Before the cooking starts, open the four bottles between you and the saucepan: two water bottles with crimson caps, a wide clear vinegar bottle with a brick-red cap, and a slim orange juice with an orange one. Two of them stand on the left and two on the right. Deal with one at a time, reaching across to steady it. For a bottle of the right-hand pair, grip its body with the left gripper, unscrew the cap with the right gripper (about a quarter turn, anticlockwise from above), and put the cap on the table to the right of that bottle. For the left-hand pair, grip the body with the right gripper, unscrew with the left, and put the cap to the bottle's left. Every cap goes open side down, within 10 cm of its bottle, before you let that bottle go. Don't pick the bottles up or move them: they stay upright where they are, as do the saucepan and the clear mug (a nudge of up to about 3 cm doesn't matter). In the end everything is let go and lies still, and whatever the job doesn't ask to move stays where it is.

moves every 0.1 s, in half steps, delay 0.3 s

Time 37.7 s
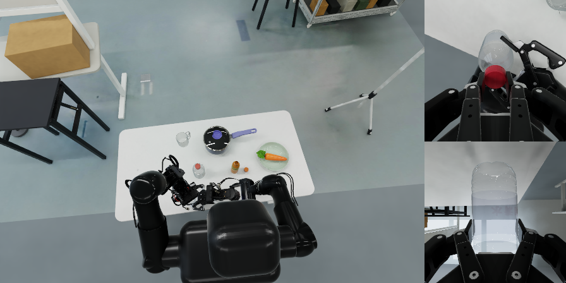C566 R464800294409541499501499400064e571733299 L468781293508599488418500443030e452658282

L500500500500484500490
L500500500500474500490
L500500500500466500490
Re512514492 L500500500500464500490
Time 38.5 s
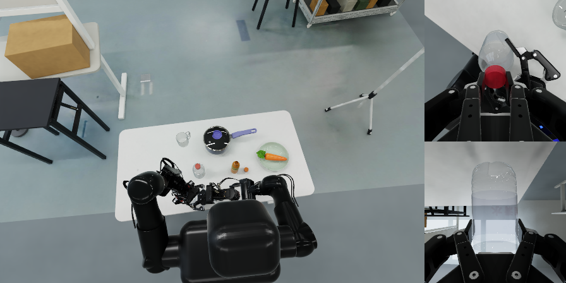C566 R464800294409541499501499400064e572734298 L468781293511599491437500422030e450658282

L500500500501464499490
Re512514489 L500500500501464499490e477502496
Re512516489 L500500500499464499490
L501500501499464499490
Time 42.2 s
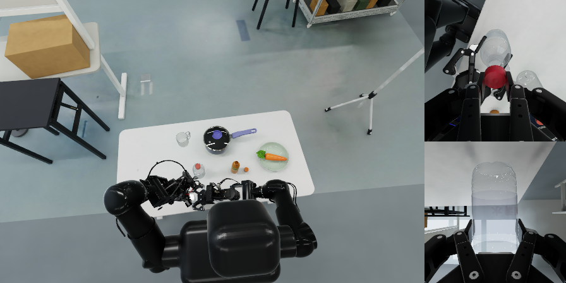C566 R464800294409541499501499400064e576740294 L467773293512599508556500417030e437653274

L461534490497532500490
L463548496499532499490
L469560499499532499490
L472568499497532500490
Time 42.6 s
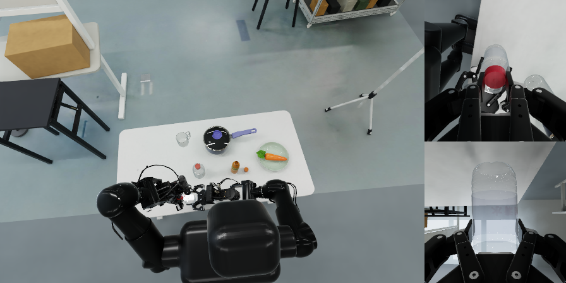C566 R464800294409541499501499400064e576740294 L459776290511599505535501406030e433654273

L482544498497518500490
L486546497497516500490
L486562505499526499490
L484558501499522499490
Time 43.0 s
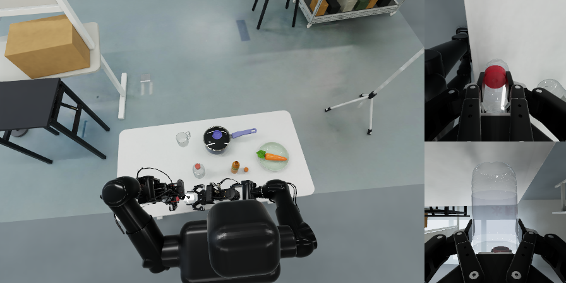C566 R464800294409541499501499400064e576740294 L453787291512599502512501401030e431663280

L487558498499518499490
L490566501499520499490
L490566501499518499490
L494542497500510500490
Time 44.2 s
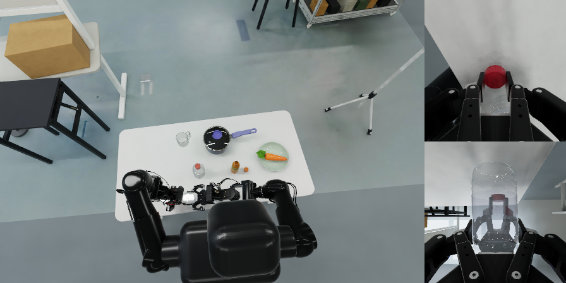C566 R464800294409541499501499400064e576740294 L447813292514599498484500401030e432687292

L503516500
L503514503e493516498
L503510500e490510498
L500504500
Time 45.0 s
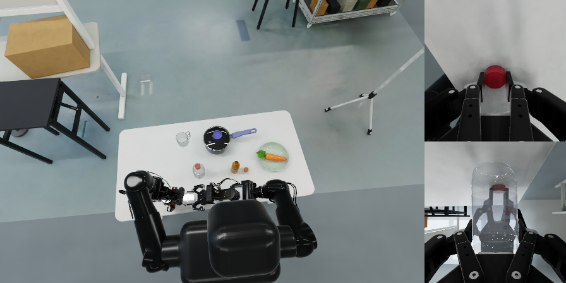C566 R464800294409541499501499400064e576740294 L448818292514599497483500401030e432692292

L500498500501500499527
L501498499500500500522
L501498499500500500505
hold
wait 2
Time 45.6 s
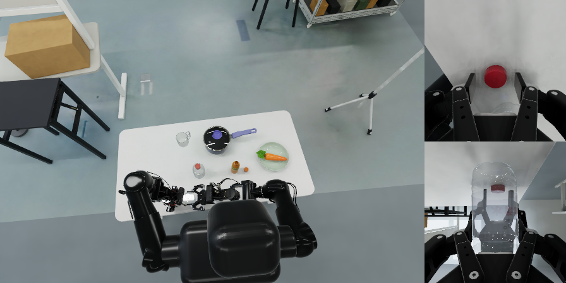C566 R464800294409541499501499400064e576740294 L448818292514599498483500402055e432691292

hold
R500500500500500500524 L500486500
R500500500500500500524 L500472500
R524488499500500500521 L498452504
R548478499500500500505 L500440506
R554476508502506496500 L504434521501496499500
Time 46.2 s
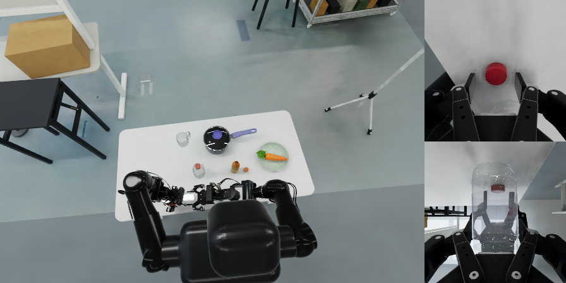C566 R464800294409541499501499400074e577740294 L448816292514599498483500402055e432689292

R548478510500512494500 L507434534502492496500
R545474507500514497500 L511434541503490497500
R527486505500508497500 L508460526
R521490513500510497500 L510464531503496497500
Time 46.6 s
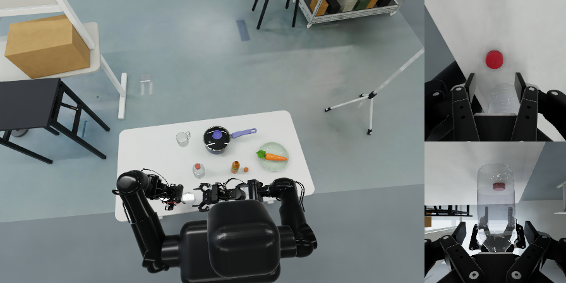C566 R472796295409542502498499400087e584737296 L448804294515599497485500401055e431679289

R525486526500516497500 L514454539502490496500
R530484532499520496500 L519444556504488493500
R519492518499512496500 L510466534503494497500
R518494519499512499500 L514468536503492497500
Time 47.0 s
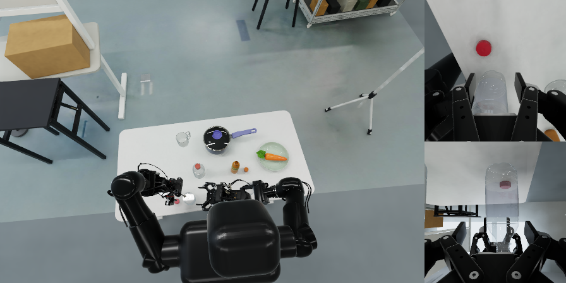C566 R478792297411544510489500401087e591735296 L450795299517599498491500400055e431672285

R524492535499518499500 L525460542502488496500
R528492542499520496500 L531452556504488493500
R518496525499512499500 L516472535503494497500
R515498525500512500500e512506489 L519474535503492497500
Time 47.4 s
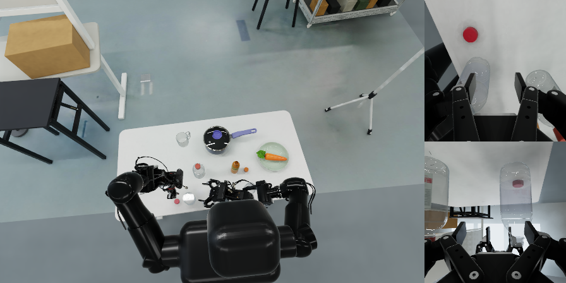C566 R483790303413545520478500402087e595733295 L454787307520598501499501400055e431667283

R519500535499518499500 L530470538500488494500
R519498535499518499500 L531468542503490494500
R516498526499514499500 L523474533502492496500
R509500513499508499500 L512486519
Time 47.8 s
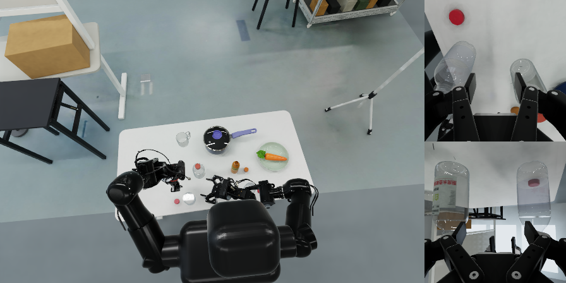C566 R487789310416546529467500406087e597733294 L459780315523597503506502400055e432665282

R505502512500506500500 L512490516501498499500
R505504514500508500500 L516490518500496497500
R504504516499508499500 L516490518
R501502510 L512494513501496499500
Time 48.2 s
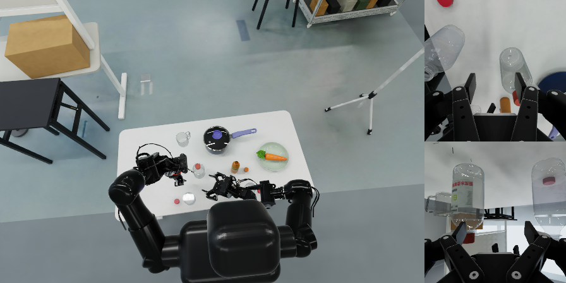C566 R489789315419547536459500409087e599734293 L463776320526596506512503401055e434664282

R500502508500504500500e502512490 L511496512
R501502510e502516487 L510496510499498499500
R501504507499504499500 L510494510499498499500
R503502509499506499500 L510496510500496497500
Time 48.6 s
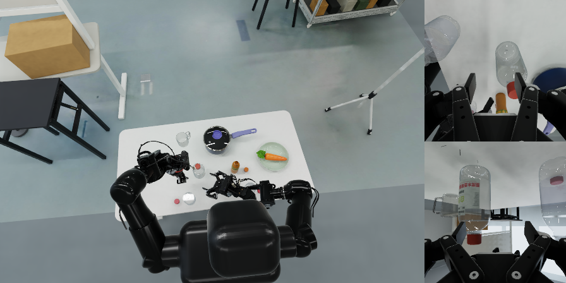C566 R490789318421547540455500411087e598735292 L466774323527596507514503401055e435664283

R498502504 L508498509
R497502500 L503500503
hold
hold
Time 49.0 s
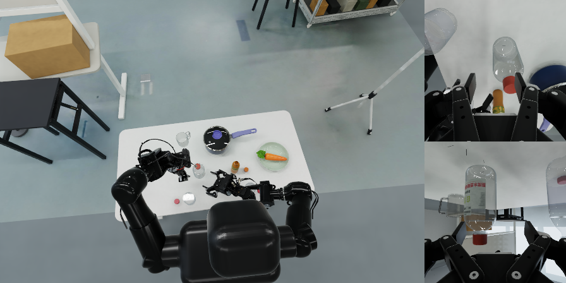C566 R490789320423548542452500412087e599737291 L468773325529596507516502401055e436664283

hold
R492508521500508500500 L525500518499496499500
R487516545500514500500 L550498536499490493500
R490510531500510500500 L536500527500494494500
R481516529500506500500 L525512521499496499500
R470526539499506501500 L530518524500492497500
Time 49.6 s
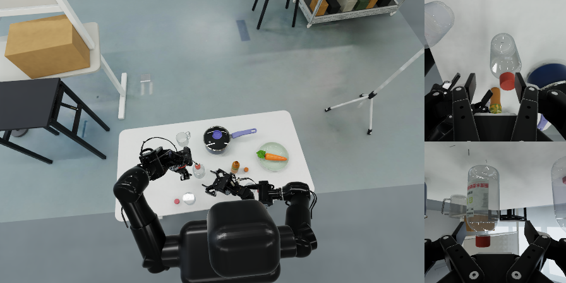C566 R489790323424548545449500414087e596738291 L472772328530595508520502402055e437665284

R469526540501506501500e458522496 L533518524499494496500
R478514526e472516493 L519512515
R480514513 L510518507
R480514513 L504522502
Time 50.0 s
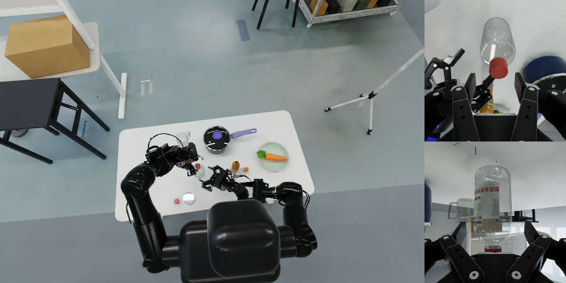C566 R485795331427548549444500417087e590740291 L479774333533594509524501403055e440669288

R478510512 L503522500e490518507
R481506512 L501518501501498499500e488516505
R484504509 L499516501
R487504507 L500512500
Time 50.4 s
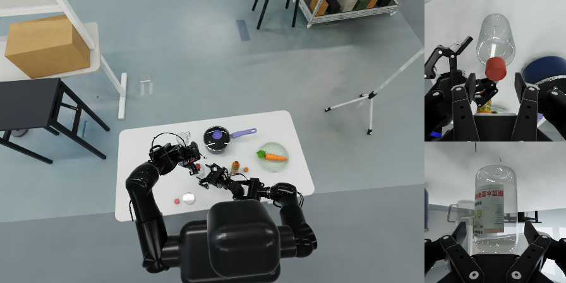C566 R481798334428548550443500418087e585743291 L481778335533594509525500403055e442672290

R487504507 L501512499
R486504508 L501512501
R488502508 L501512501
R491500505 L501508501
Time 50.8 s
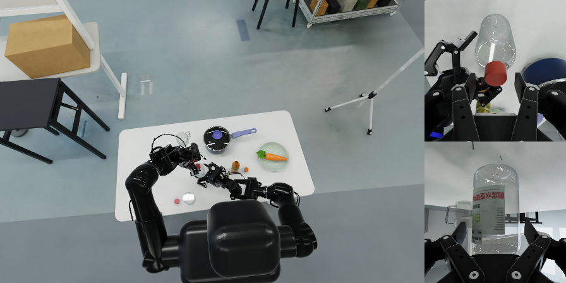C566 R479800336428547550443500418087e581743291 L481780335533594510526501403055e441675291

R496498501
R497496500
R497496500
hold
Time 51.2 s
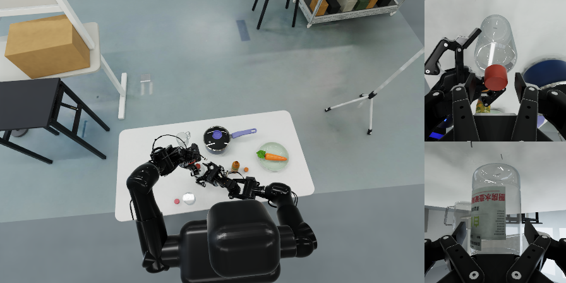C566 R477801337428547550443500418087e579744291 L481782335533594509526500403055e441676291

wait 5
R500500500499500501460 L499500501500500500460
R500500500499500501460 L499500501500500500460
R500500500500500500460 L499500499500500500460
R503502500500500500460 L500500500500500500470
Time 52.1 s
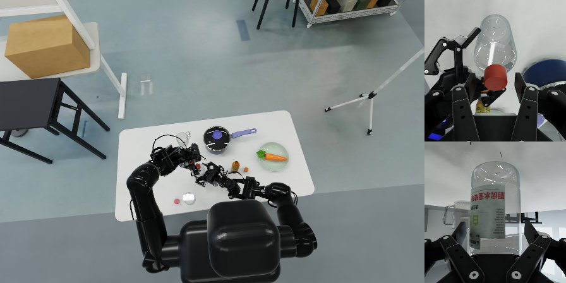C566 R477800337427547550443500418081e579743291 L481782335533594510526501403049e441676291

R503502500500500500460 L500500500500500500470
R501502501500500500460 L500500500500500500470
L500500500500492500490
L500500500500484500490
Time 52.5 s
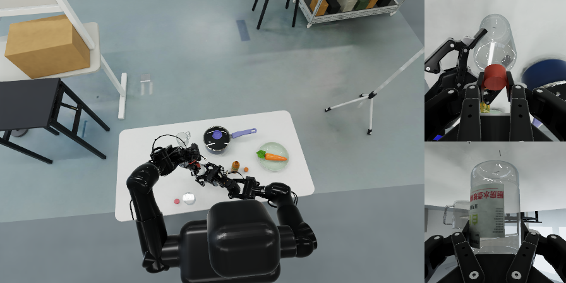C566 R477800337427547550443499418068e579743291 L481782335534594510526501403031e441676291

L499500499500474500490
L499500499499466501490
L499498499499464501490
L499498499500466500490
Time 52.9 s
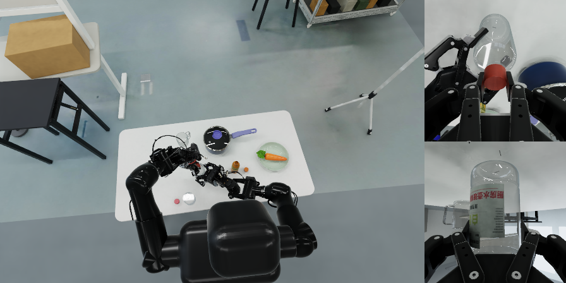C566 R477800337427547550443499418068e579743291 L481782335533594513535501406031e441675291

L499500499500466500490
L499498499500464500490
L499498499500464500490
L500498497500466500490
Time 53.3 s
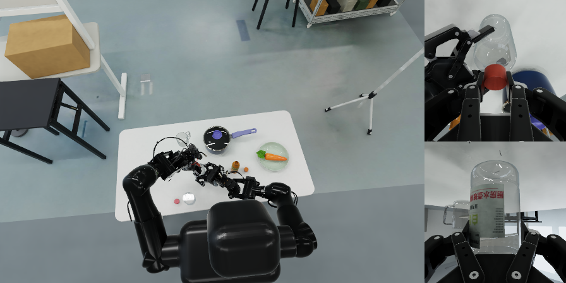C566 R477800337427547550444499417068e579743291 L481782336528594521558501419031e439674290

L500498497500466500490
L500500500500464500490
L500500500500466500490
L501498499500466500490
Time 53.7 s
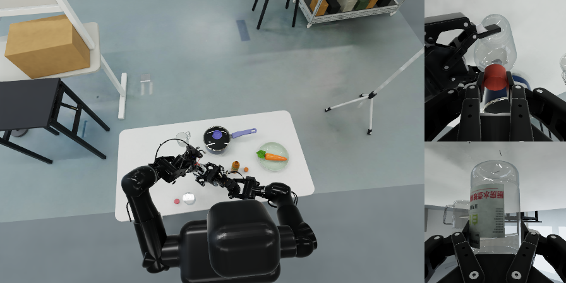C566 R477800337427547550444499417068e579743291 L481782336522594528578500438031e439673289

L501498499499464501490
L501500499499466501490e510504505
L501500499500466500490e513502505
L501500499500466500490
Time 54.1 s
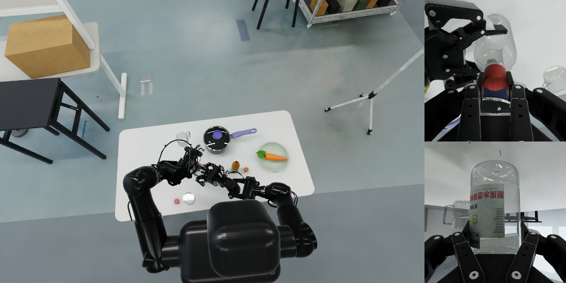C566 R477800337427547550444499417068e579744291 L480782336514594532592500461031e440673290

L501498499501466501490
L501498499500466500490
L501500499500466500490e542488501
L500502500500464500490e552486500
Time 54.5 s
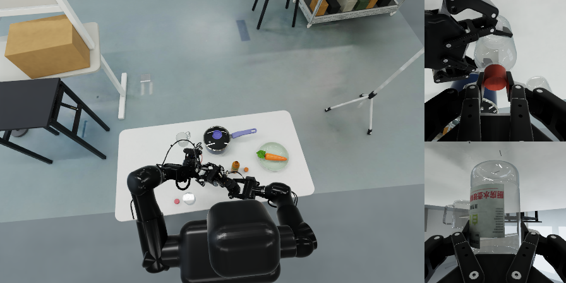C566 R477800337427547550444499417068e579744291 L480782336504594534599500487031e444674291

Re498492507 L501500499500466503490
Re498492507 L500502497499466501490
L502494496499482501490
L502484496e527474488
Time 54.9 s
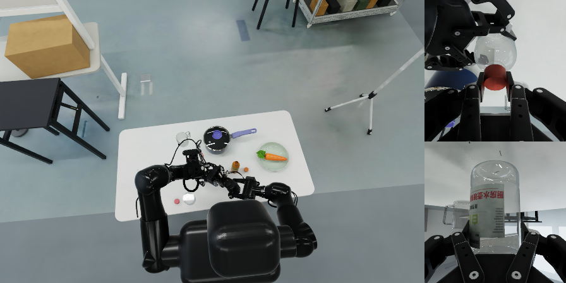C566 R477800337427547550443499418068e579743291 L480781336495594535599500515031e450672291

L501486499e529470487
L501484499
L501484499
L501484499
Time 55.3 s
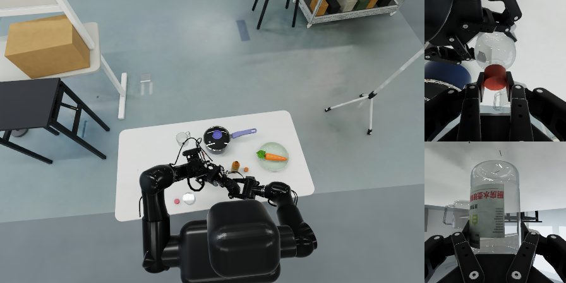C566 R477800337427547550443499418068e579743292 L480780336491594533596500527031e454671290

L501484499e513480488
L501484499e517478486
L501482501
L503488500
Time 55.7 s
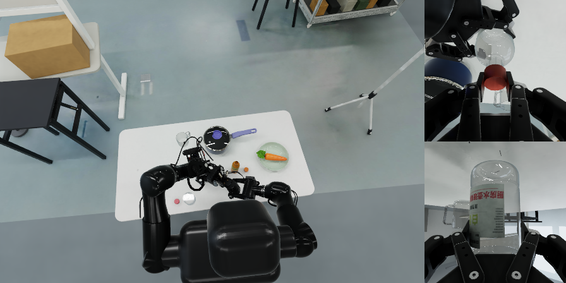C566 R477800337427547550443499418068e579743292 L480777336490594533597501526031e456668289

L501496499
hold
hold
hold
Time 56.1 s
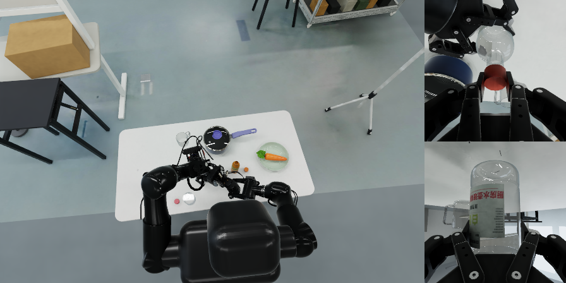C566 R477800337427547550443499418068e579743292 L480775336490594533597501526031e458665287

L492494500501512499490
L482490501501524499490
L469488499500530500490
L468490495501534499490
L468492495503534500490
L468496495500534500490
